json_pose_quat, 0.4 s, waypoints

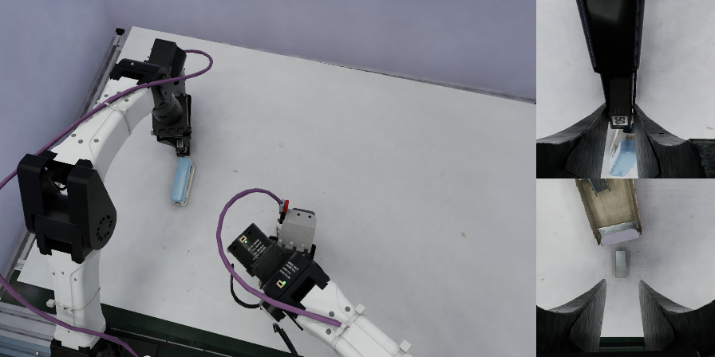R 215 -7 48, 33 -1 -94, 0 -100 1, 35. L 470 292 35, 19 5 -98, 29 -96 1, 23. Camera 151 14 763, 34 7 -94, 21 -98 0
{"right": {"position": [0.215, -0.007, 0.048], "rotation": [0.007, 0.986, 0.002, 0.169], "gripper": 0.035}, "left": {"position": [0.470, 0.292, 0.035], "rotation": [0.010, -0.984, -0.148, -0.096], "gripper": 0.023}}

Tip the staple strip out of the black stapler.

{"right": {"position": [0.216, -0.005, 0.027], "rotation": [0.012, 0.986, 0.003, 0.165], "gripper": 0.036}, "left": {"position": [0.470, 0.294, 0.034], "rotation": [0.015, -0.984, -0.149, -0.099], "gripper": 0.000}}
